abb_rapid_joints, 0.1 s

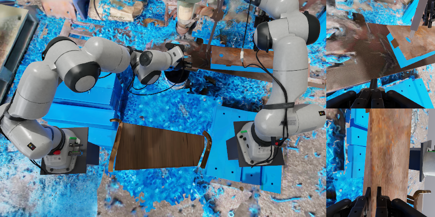R joints 6 59 -21 -71 14 75 80, 491 -574 27, -79 11 -61, -60 8 79, 14. L joints -46 49 -13 -105 9 196 -37, 396 -185 47, 26 -65 -71, -47 -73 50, 0. Camera -175 -17 1163, 28 -1 -96, -4 -100 0
T_ROB_R: MoveAbsJ [6.1,59.2,-21.3,-71.4,14.2,75.3,80.2], vmax, fine, tool0;
T_ROB_R: g_MoveTo 13.9;
T_ROB_L: MoveAbsJ [-45.6,49.2,-13.2,-105.1,8.6,196.0,-36.8], vmax, fine, tool0;
T_ROB_L: g_MoveTo 0.1;

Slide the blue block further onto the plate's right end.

T_ROB_R: MoveAbsJ [8.2,53.9,-21.8,-80.4,13.5,79.0,79.6], vmax, fine, tool0;
T_ROB_R: g_MoveTo 0.0;
T_ROB_L: g_MoveTo 0.0;
